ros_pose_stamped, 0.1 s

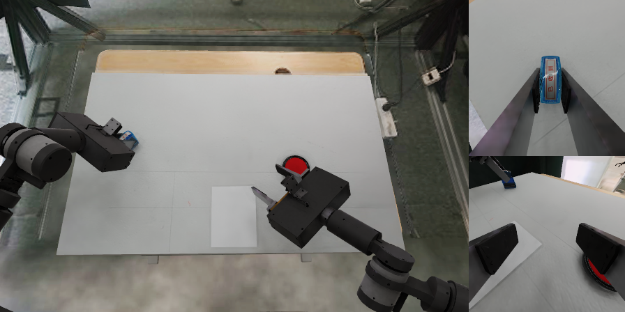R 501 -85 67, 62 59 -51, 69 -73 0, 71. L 615 259 40, 42 -32 -85, -61 -79 -1, 19. Camera 251 28 784, 40 -4 -92, -2 -100 4
right_pose: {position: {x: 0.5013, y: -0.0852, z: 0.0675}, orientation: {x: -0.809, y: -0.321, z: -0.457, w: 0.184}}
right_gripper: {position: 0.0706}
left_pose: {position: {x: 0.6154, y: 0.2587, z: 0.0397}, orientation: {x: 0.910, y: -0.311, z: 0.259, w: 0.085}}
left_gripper: {position: 0.0190}

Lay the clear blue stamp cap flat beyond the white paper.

right_pose: {position: {x: 0.5137, y: -0.0683, z: 0.0372}, orientation: {x: -0.771, y: -0.312, z: -0.512, w: 0.214}}
right_gripper: {position: 0.0680}
left_gripper: {position: 0.0000}
